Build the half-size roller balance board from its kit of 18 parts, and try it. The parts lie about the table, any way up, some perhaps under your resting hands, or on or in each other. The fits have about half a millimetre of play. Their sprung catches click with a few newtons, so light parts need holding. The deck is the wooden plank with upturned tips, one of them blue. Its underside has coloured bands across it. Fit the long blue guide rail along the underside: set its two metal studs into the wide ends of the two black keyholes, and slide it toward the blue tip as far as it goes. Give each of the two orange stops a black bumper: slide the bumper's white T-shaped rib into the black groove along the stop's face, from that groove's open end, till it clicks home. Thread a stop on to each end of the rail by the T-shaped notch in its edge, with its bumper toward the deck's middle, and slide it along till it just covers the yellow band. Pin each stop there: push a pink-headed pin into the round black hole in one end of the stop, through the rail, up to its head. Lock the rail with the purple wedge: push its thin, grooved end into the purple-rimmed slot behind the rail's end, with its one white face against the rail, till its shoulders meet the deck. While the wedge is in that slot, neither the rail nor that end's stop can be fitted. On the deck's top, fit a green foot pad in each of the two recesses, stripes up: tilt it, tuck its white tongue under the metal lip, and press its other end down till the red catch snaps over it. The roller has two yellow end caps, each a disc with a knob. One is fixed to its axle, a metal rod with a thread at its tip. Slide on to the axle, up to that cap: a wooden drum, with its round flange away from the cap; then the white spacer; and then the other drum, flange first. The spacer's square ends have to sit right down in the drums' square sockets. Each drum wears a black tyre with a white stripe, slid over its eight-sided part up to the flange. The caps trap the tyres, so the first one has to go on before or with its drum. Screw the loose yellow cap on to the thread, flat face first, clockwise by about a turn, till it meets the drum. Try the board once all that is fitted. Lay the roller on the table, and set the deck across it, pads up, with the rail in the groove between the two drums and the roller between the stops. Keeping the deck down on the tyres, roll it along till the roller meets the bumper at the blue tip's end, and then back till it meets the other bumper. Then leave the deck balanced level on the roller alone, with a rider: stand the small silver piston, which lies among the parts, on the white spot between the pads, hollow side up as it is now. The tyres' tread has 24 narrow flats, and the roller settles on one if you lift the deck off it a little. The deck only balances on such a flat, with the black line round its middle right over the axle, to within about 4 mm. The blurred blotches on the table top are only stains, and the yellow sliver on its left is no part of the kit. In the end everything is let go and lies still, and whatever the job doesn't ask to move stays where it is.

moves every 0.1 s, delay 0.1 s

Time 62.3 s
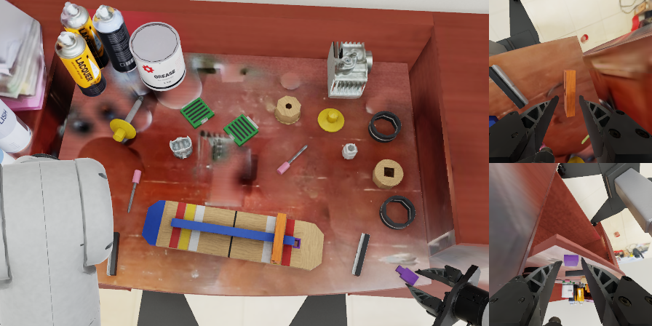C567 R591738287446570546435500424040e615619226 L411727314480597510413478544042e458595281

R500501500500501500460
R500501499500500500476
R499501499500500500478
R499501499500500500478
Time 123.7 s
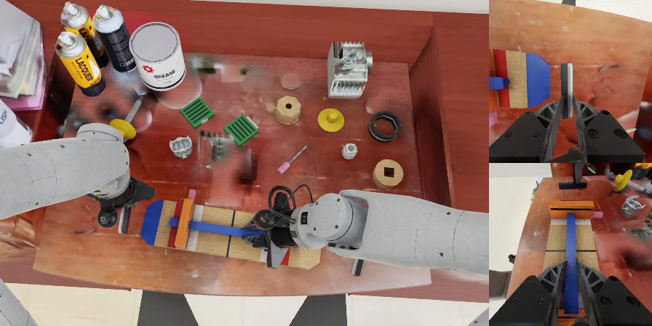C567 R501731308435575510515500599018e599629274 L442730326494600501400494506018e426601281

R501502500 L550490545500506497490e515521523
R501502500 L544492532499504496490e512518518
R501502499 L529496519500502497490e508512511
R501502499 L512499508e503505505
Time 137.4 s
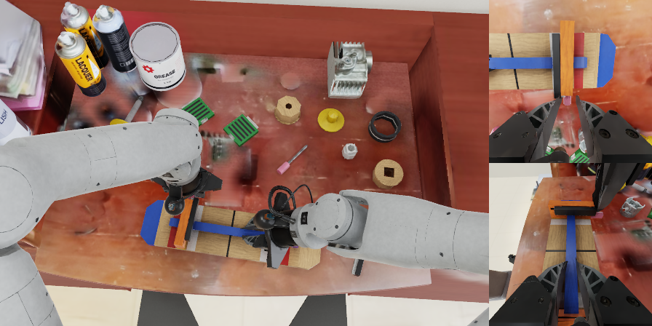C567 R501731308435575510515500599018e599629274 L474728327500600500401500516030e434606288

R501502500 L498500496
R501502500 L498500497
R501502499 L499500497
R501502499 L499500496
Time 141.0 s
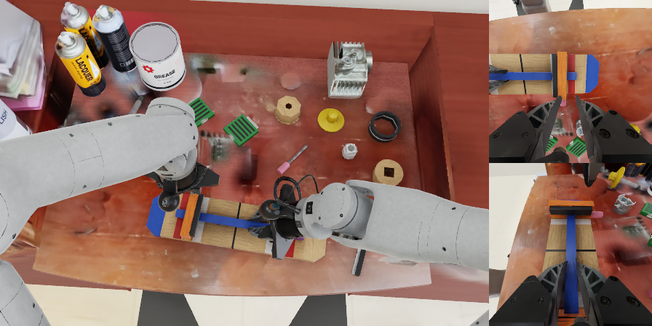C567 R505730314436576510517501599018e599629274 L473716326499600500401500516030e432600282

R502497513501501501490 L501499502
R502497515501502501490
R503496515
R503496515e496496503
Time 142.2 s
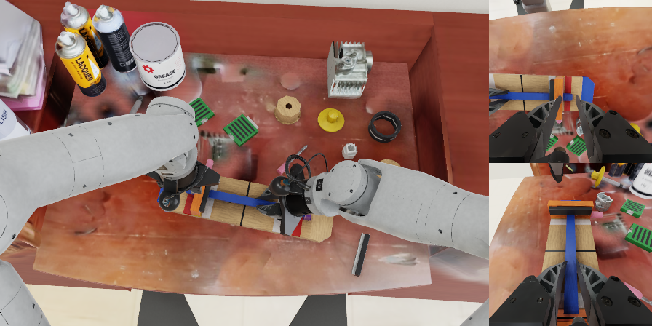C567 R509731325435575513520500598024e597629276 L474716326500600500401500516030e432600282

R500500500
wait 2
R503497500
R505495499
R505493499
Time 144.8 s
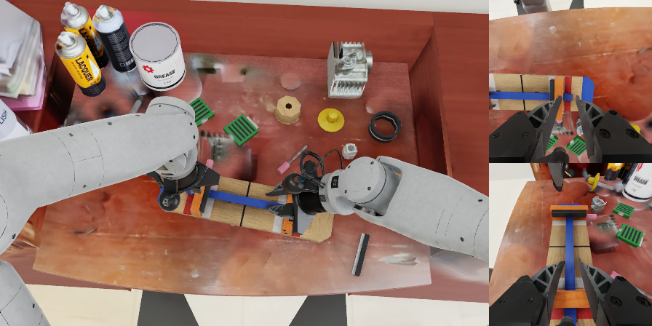C567 R515725324435575514521501598029e601626270 L474716326500600500401500516030e432600282

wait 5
R501500500501499499500e500499500
R502500504504497498500e499498501
R502500509509494497500e497497502
R502499514513492495500e495495503
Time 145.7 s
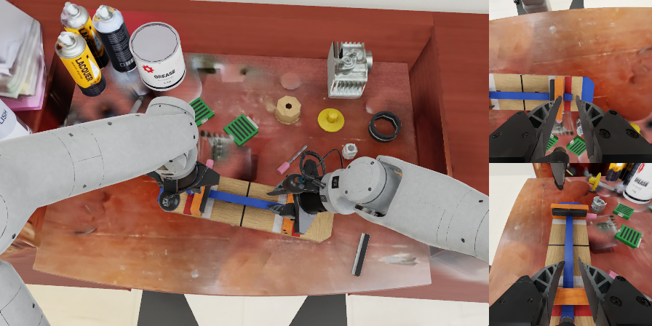C567 R516725325436576515518496598029e601625270 L474716326500600500401500516030e432600282

R503497518515489494500e493493504
R503495520518486493500e492492504
R503494522520485492500e491491504
R501492522521483492500e490490505
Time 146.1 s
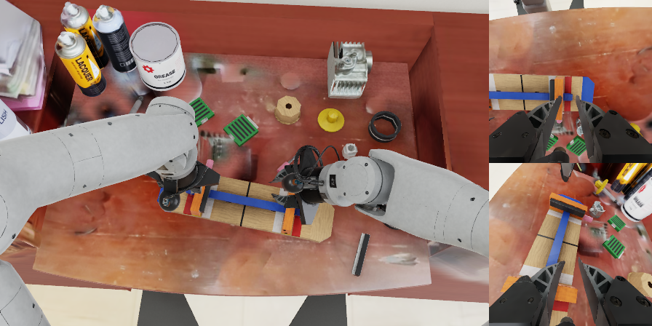C567 R517723333442578523494468595029e598622272 L474716326500600500401500516030e432600282

R500490522521480492500e489490505
R499490520521479491500e489489505
R498489518521478490500e488489504
R497489514520477490500e488489504
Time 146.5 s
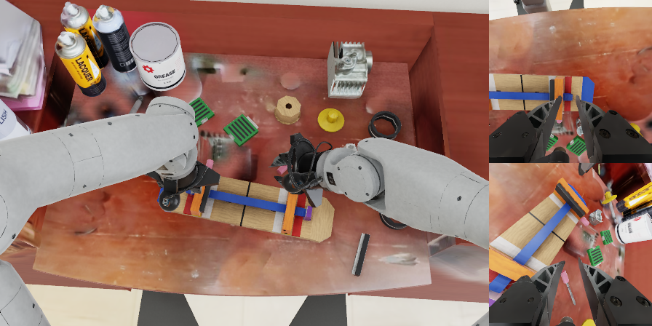C567 R518720341445578529460445573029e594618274 L474716326500600500401500516030e432600282

R497490513518477490500e488489503
R499492509516477490500e488489503
R499492507515478490500e489489502
R501494506513480490500e490490501
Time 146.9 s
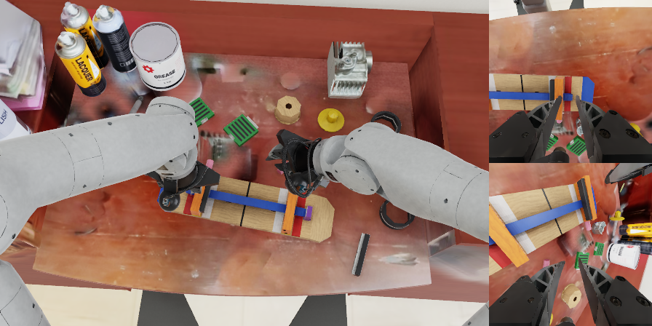C567 R517717344447580530434439544029e590614275 L474716326500600500401500516030e432600282

R501495504511482490500e490492501
R502496503509485491500e491493501
R501497502506487493500e493494501
R502498502504491495500e494496501
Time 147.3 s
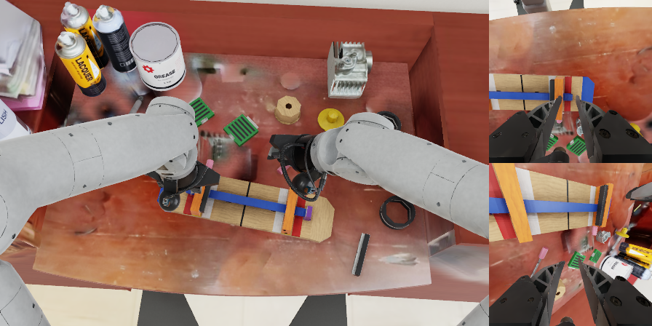C567 R518715345452583529417446516029e587611275 L474716326500600500401500516030e432600282

R501499502503495497500e496497500
Re498499500
hold
hold
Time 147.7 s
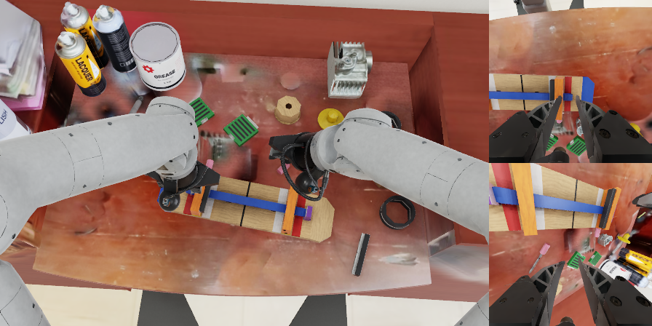C567 R519715346453584528414449509029e585610276 L474716326500600500401500516030e432600282

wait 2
R499500502e499500501
R500500505503499499500e498500501
R501500510506497498500e496500502
R502501514507495497500e494500504
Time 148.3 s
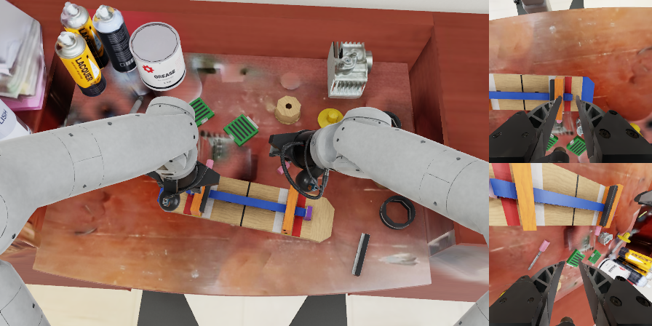C567 R519714347454583530414450506029e585610276 L474716326500600500401500516030e432600282

R503501519510494495500e492500505
R502500522512492494500e491500505
R500499523514490494500e489500506
R499498525515488494500e488500507
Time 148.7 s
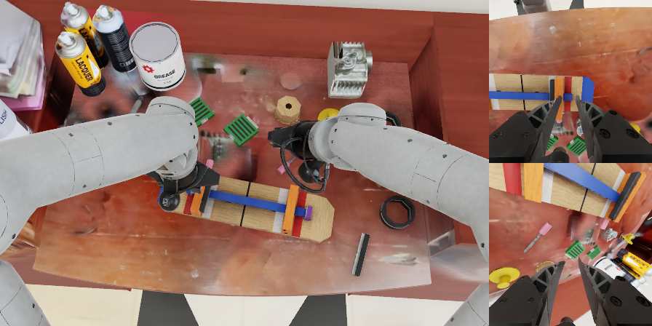C567 R520713357457581540410459486029e581610278 L474716326500600500401500516030e432600282

R496498523516485493500e487501507
R492496523517483492500e486501508
R488496519516480492500e484501508
R485497515516478491500e483502508
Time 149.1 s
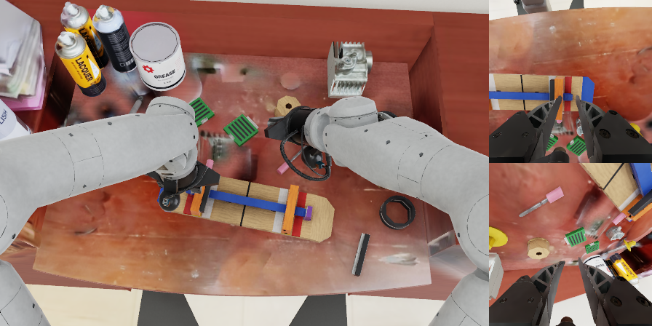C567 R517712366455576547413474458029e576610281 L474716326500600500401500516030e432600282

R484499511516476490500e483502508
R481501504514473490500e482503508
R482504498513471489500e481503507
R483508493511470489500e481503507
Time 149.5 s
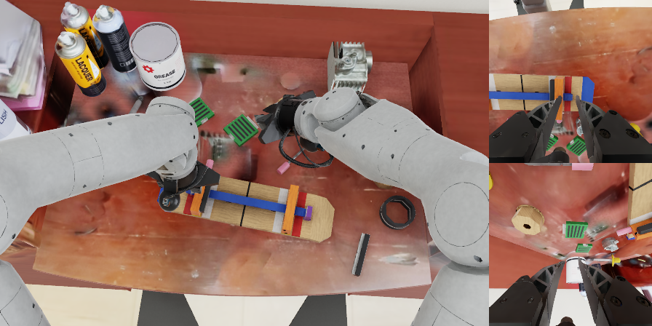C567 R509711369447573544439503421029e568611285 L474716326500600500401500516030e432600282

R486512488509469487500e481504507
R491516484508469486500e481504506
R495518481506469486500e481504506
R502521479504469484500e482505505
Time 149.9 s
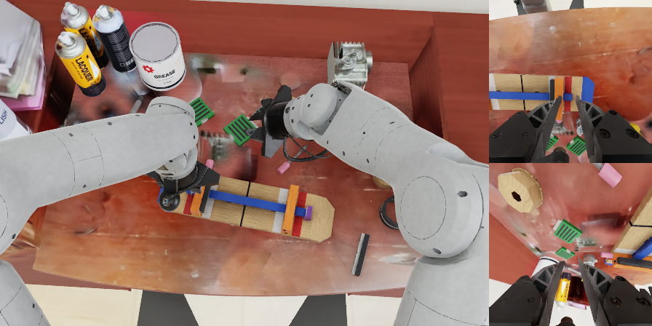C567 R504717362446580526485522404029e560612287 L474716326500600500401500516030e432600282

R508521480503470483500e483505504
R513520481502472483500e483505504
R518518483501474483500e484504503
R522516485500476483500e485504503
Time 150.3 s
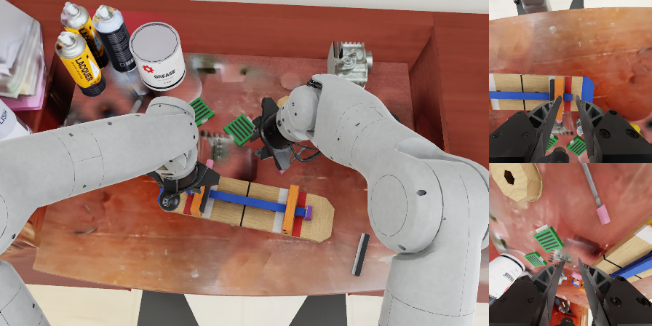C567 R509725353462592508533521408029e553614289 L474716326500600500401500516030e432600282

R524514489499478483500e486505502
R524511492499480484500e487505502
R523508495500483486500e489503501
R521505496499486488500e491502501
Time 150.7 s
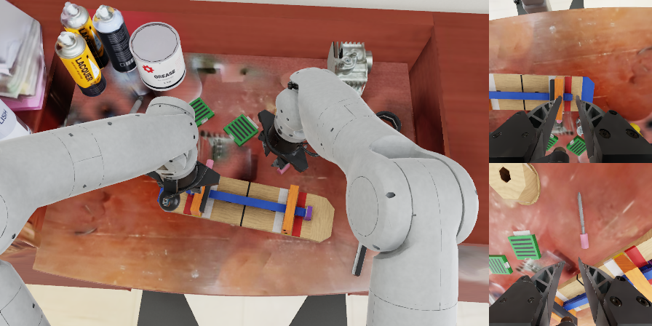C567 R518729349481598498560510421029e549615290 L474716326500600500401500516030e432600282

R518503497499490490500e493503501
R513502500500493493500e495502501
R507502499499495496500e497502501
R502501499e498501501
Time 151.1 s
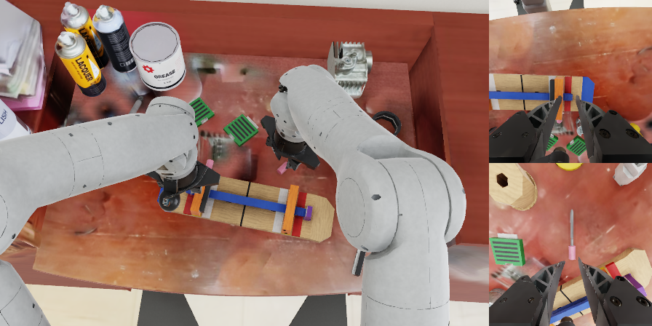C567 R525730348495600496571501430029e546616290 L474716326500600500401500516030e432600282

hold
hold
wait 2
L503501500500497499500e499501501
L509502498498490495500e494504502
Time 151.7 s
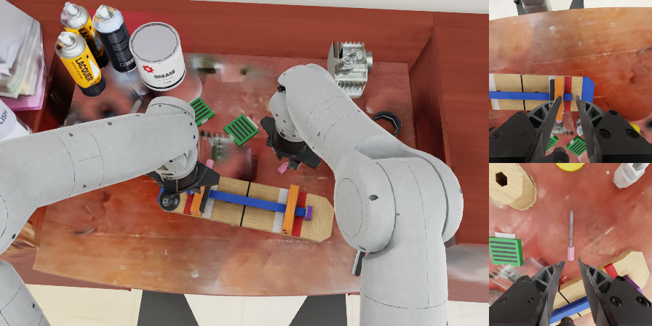C567 R525730348496600495572500431029e546616291 L474716326501600500401501514030e431601283

L515504497496482490500e487509503
L518504498494475486500e481514503
L519504497491470484500e477517503
L517502498489467485500e476519502
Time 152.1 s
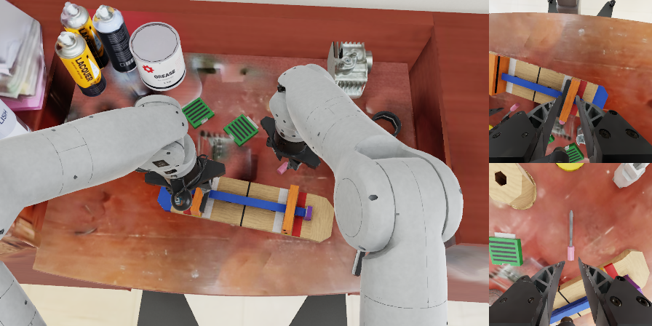C567 R525730348496600495572500431029e545616291 L482717325520598494404519479030e425605283

L513501498487468487500e477519501
L510500498487472488500e480517500
L507500499489478491500e484514499
L503500499493487495500e490509499
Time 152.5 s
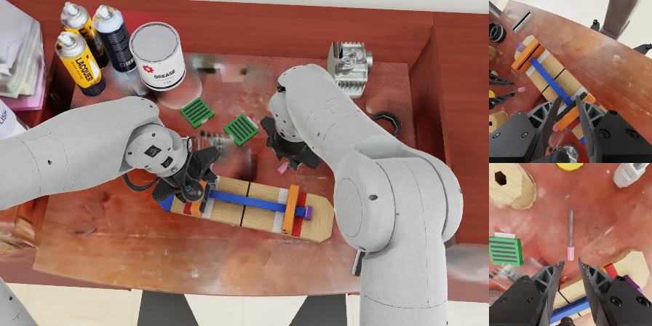C567 R525730348496600495572500431029e545616291 L487717325538592490423525441030e418610284

L501500499497495498500e496504500
hold
hold
hold
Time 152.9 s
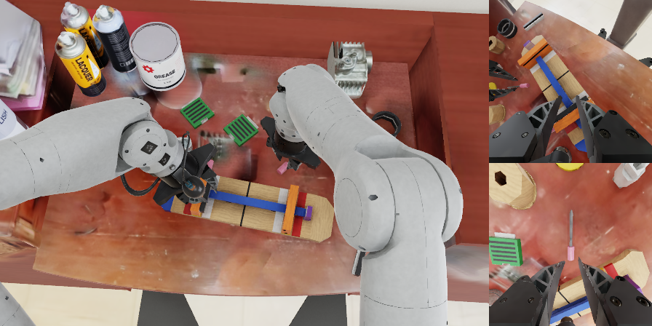C567 R525730348496600495572500431029e545616291 L487717324541590489429525434030e416613284

hold
L502501500498498499500e500502501
L505504500494492497500e499506503
L508509501490485494500e498511506
L510513502486479492500e497515507
L509515504484476492500e497518508
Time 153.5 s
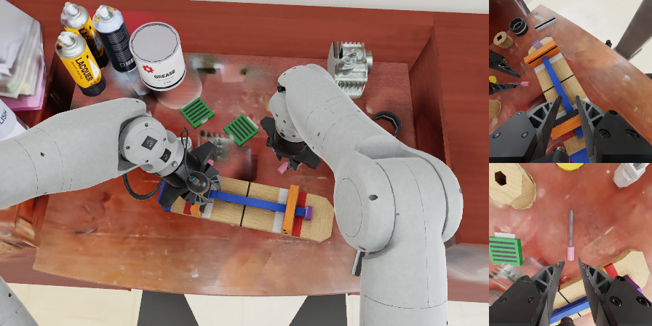C567 R525730348496600495572500431029e545616291 L491719325551585486446519418030e416616286

L507516505483476492500e497519507
L504515506484477493500e497518506
L501514505487482495500e497515504
L500510503493489497500e498510503
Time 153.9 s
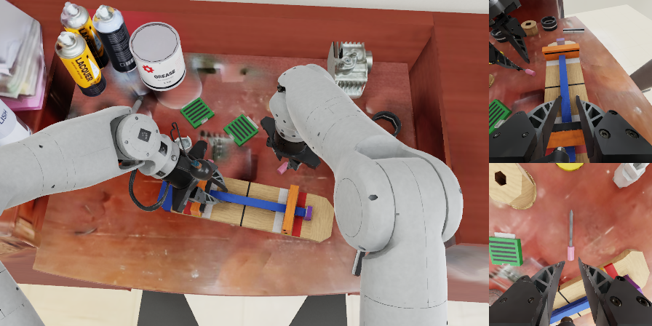C567 R525730348496600495572500431029e545616291 L494723327562577486474504404030e415622288

L499505501497496499500e499504501
hold
hold
hold
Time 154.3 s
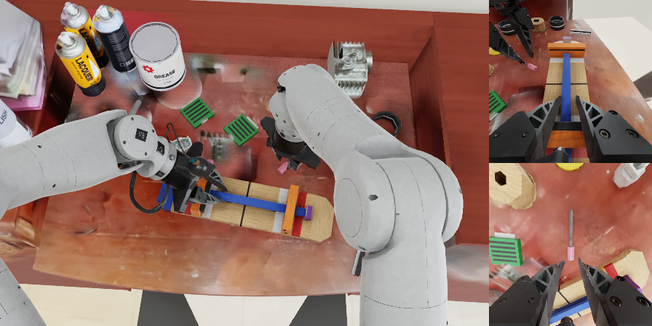C567 R525730348496600495572500431029e545616291 L494725328564575487480499402030e414624289

hold
L503503500
L504505500
L505506500
L505505500
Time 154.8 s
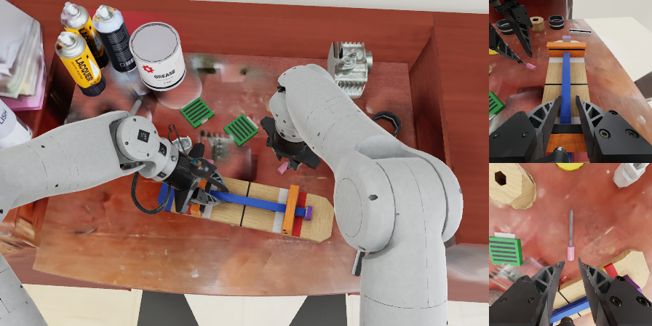C567 R525730348496600495572500431029e545616291 L495727327564575486480499402030e415625290

L504504500
L503503500
L503503500
L503503500
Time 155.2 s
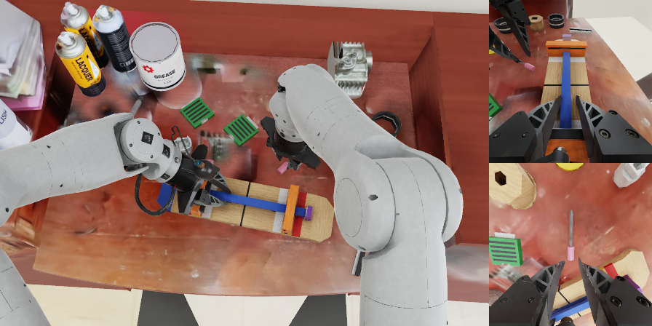C567 R525730348496600495572500431029e545616291 L496728327564575486480499402030e416626290

L503503500
L503502501
L503502501e507497503
L503502501e507496503
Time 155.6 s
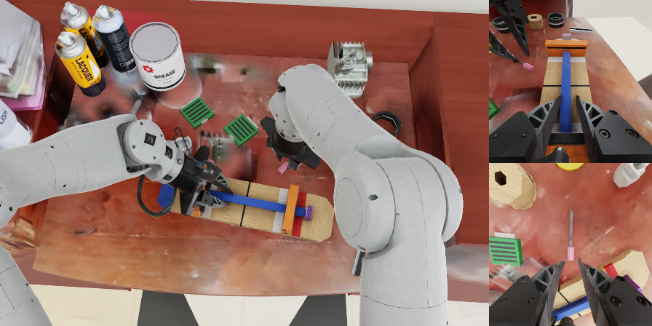C567 R525730348496600495572500431029e545616291 L497729327564575486480499402030e417626291

L501503500
L501503501
L501503500
L501503500
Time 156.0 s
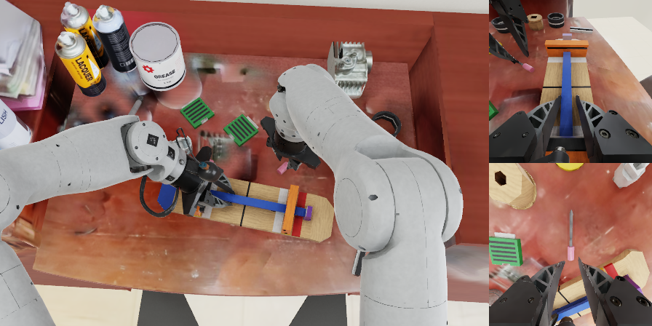C567 R525730348496600495572500431029e545616291 L498730327564575486480499402030e419626292

L502502500
L502503500
L502502501
L501501501500500501470e506497502
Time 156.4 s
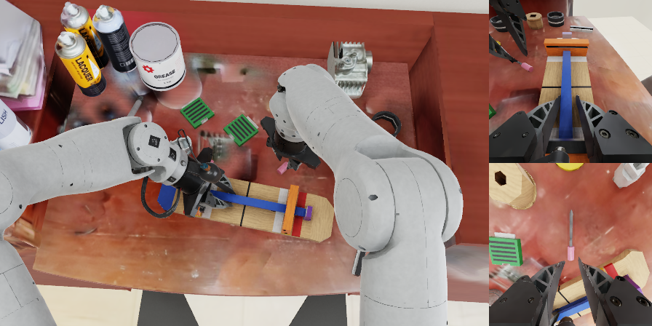C567 R525730348496600495572500431029e545616291 L498731327564575486480499402030e419626292

L501500501501500501470e505496501
L499500500501501501483
L499500500500500500483
L499500500500500500483
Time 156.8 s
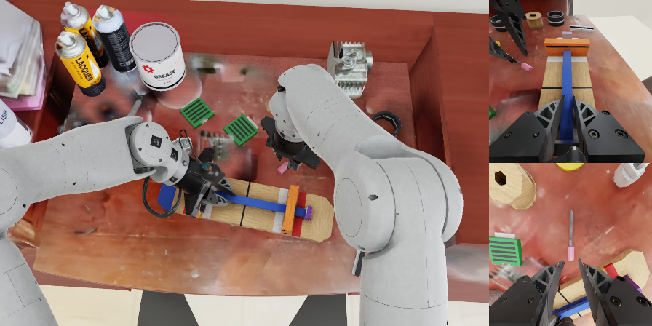C567 R525730348496600495572500431029e545616291 L499731327564576486480499402018e420625293

L500502500
L500503500
L499502500
L499502500
L500502500
L499502500
L499502500
L500502500
L499502500
L499502500
L500502500
L499502500
L499502500
L500502500
L499502500
L499502500
R500506500 L500502500
R500512500 L499502500
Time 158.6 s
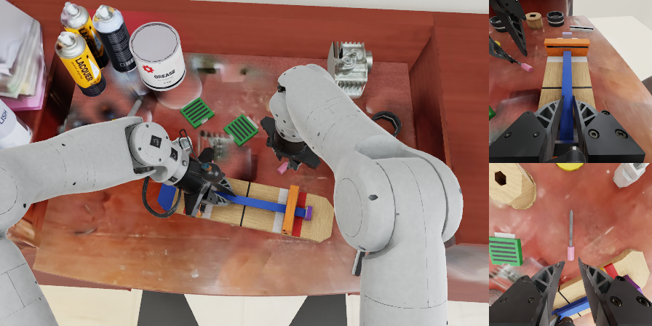C567 R525731348495600495572500431029e545617291 L499731327564575486480499402018e420626293

R500514500 L499502500
R500513501 L500502500
R500512501 L499502500
R500512500 L499502500
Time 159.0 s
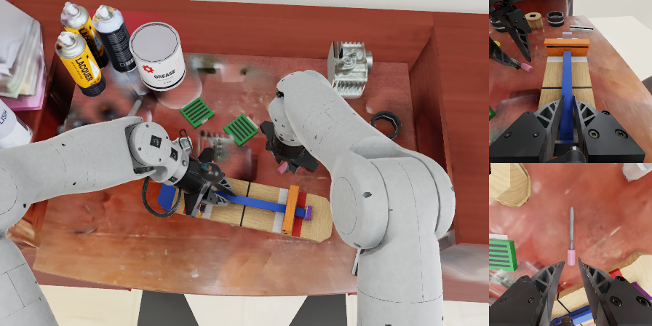C567 R525736348495600494572500431029e545620292 L499731327564575486480499402018e420626293

R500508500 L500502500
R501505500 L499502500
R501504501 L499502500
R500502501501501500470 L500502500
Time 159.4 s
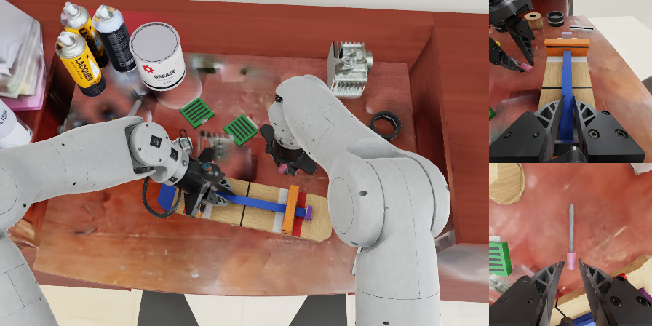C567 R525739348495600494572499431029e545622293 L499731327564575486480499402018e420626293

R500501501501501500470 L499502500
R500500500500500500485 L499502500
R500500500500500500488 L500502500
R500500500500500500488 L499502500
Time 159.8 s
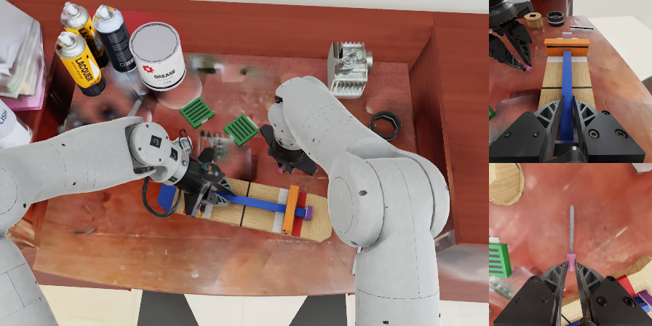C567 R525739348495600495572500430013e545621293 L499731327564575486480499402018e420626293

R500500500500500500488 L499502500
R500494500 L500502500
R500488500 L499502500
R500484501 L499502500
R500484501 L500502500
R500484500 L500502500
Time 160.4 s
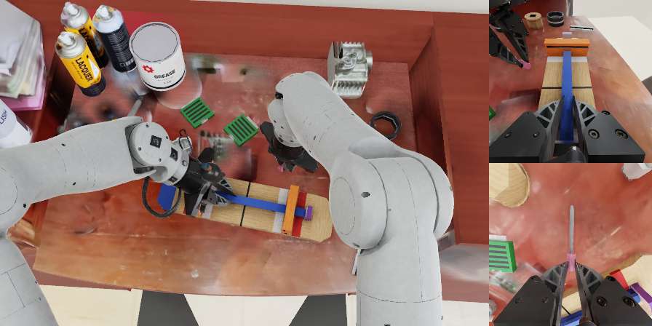C567 R525735348496600495572499430013e545619292 L499731327564575486480499402018e420626293

R500484500 L499502500
R500489500 L499502500
R500495501 L499502500
L499502500
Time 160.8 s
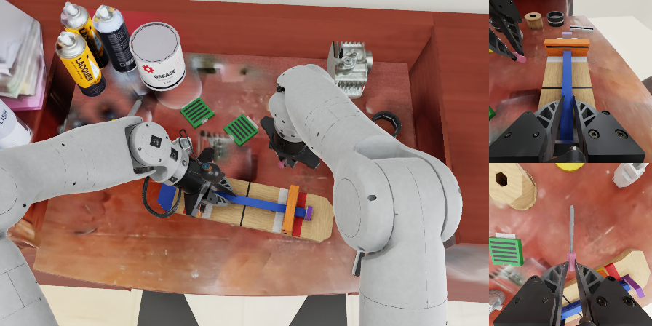C567 R525730348496600495572500430013e546616290 L499731327564575486480499402018e420626293

L500502500
L500502500
L499502500
L499502500
L499502500
L499502500
L500502500
L499502500
L499502500
L500502500
L499502500
R500499494e503497499 L499502500
R497497480497499499490e509492497 L500502500
R493491464495497497490e517487494 L499502500
R486483454495495497490e524483491 L499502500
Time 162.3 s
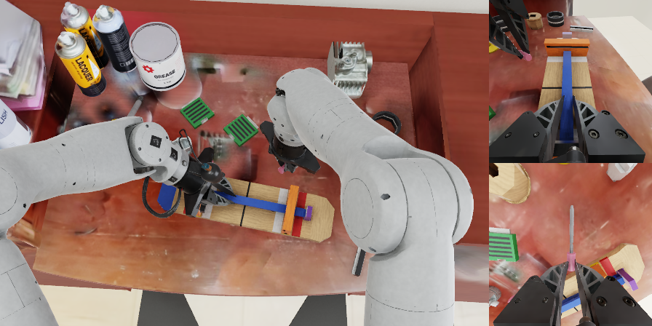C567 R525729343497600492572497431014e549614289 L499731327564575486480499402018e420626293

R480473450496492497490e529480488 L499502500
R479466452499490497490e529481486 L499502500
R480463459503489499490e527482484 L500502500
R485467469505490499490e522485486 L500502500
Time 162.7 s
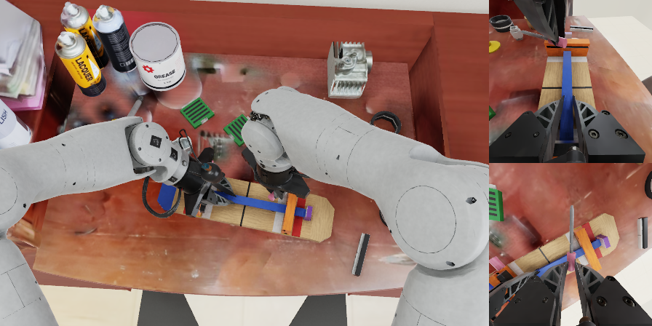C567 R517716322504599490580491441014e560606284 L499731327564575486480499402018e420626293

R491479481504494499490e513492491 L499502500
R495492492e505497497 L499502500
R499499499 L499502500
L499502500
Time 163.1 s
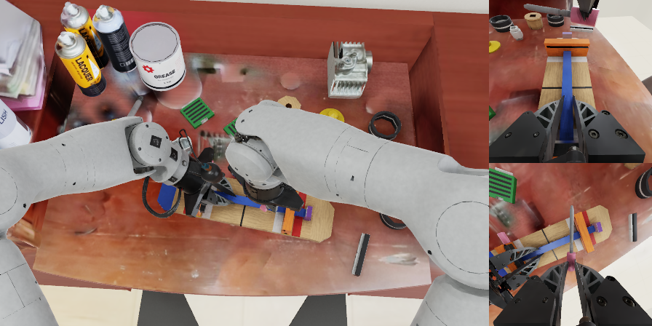C567 R514710318505600494583492445014e564603281 L499731327564575486480499402018e420626293

L499502500
L500502500
L499502500
L499502500
L499502500
L499502500
L500502500
L499502500
L499502500
L499502500
L499502500
R501506490499497498490e500502501 L499502500
R504518465497489494490e499506505 L499502500
R508530437494480490490e497511509 L499502500
R510531425494475489490e496514511 L499502500
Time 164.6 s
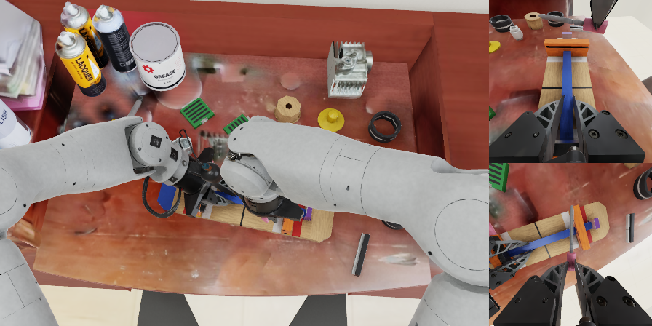C567 R516715309513599493587486454014e564605282 L499731327564575486480499402018e420626293

R510524431495476492490e496514510 L499502500
R506514453496483496490e498510507 L499502500
R503505479498493498490e499504503 L499502500
R501501494 L499502500
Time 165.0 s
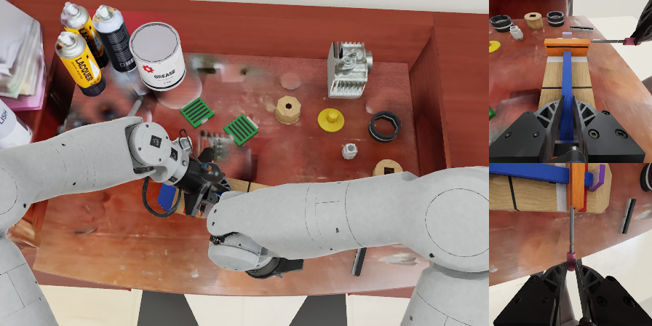C567 R518723287524597493595475480014e563609285 L499731327564575486480499402018e420626293

L499502500
L499502500
L499502500
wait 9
R500503499e496498499
R500511497499499500490e484492497
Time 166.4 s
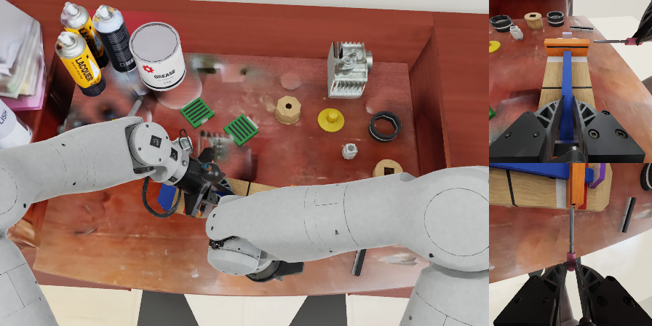C567 R518723286524597493595475481014e561609285 L499731327564575486480499402018e420626293

R503519496e472486494
R507521500e466484491
R510518504501501499490e469486490
R509511505e479490492
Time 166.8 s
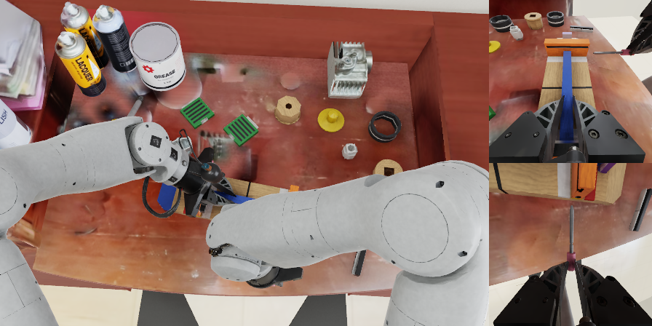C567 R519732285524597491595475482014e551605284 L499731327564575486480499402018e420626293

R505503504e492495496
R502500503
hold
hold
